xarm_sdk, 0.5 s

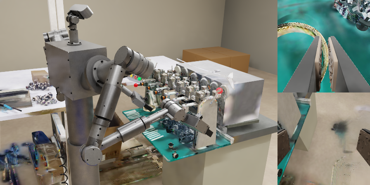R 370 -455 228, 78 -2 -62, -1 -100 2, 78. L 572 195 59, 67 -38 -64, -50 -87 0, 6. Camera -563 -1214 843, 55 76 -34, 81 -59 0
right.set_servo_cartesian([370.0, -454.8, 228.0, 177.8, -51.4, 1.1])
right.set_gripper_position(850)
left.set_servo_cartesian([571.7, 195.0, 59.2, 179.8, -50.3, -29.7])
left.set_gripper_position(65)

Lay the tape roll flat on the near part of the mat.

right.set_servo_cartesian([370.0, -454.8, 227.9, 177.8, -51.3, 1.2])
left.set_servo_cartesian([552.9, 173.8, 59.8, 179.4, -48.8, -35.4])
left.set_gripper_position(0)
